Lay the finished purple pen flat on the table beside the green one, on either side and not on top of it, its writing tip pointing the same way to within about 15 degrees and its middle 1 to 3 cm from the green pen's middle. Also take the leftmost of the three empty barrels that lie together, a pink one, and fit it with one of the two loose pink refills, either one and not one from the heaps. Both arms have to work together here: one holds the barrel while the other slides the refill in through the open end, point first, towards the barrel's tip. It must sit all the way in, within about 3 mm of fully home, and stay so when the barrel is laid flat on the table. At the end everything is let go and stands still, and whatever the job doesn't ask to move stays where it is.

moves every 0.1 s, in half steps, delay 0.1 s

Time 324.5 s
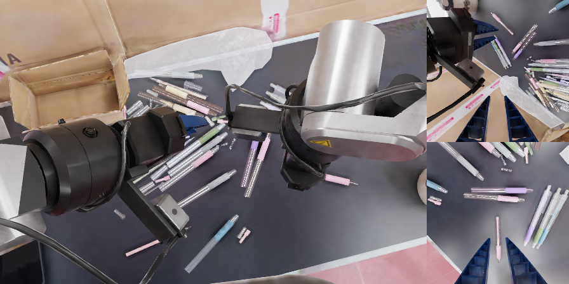C573 R532690299500600500523500597023e588597277 L496662305566564539437576483022e393630246

hold
hold
hold
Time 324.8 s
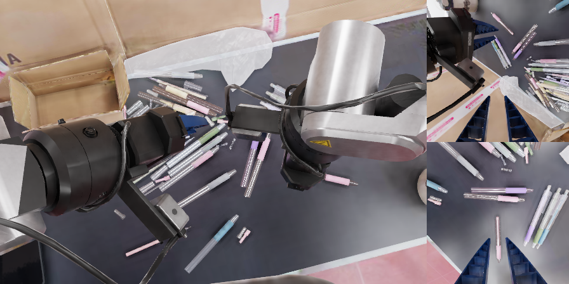C573 R532690299500600500523500597023e588597277 L496662305566564539437576483022e393630246

done
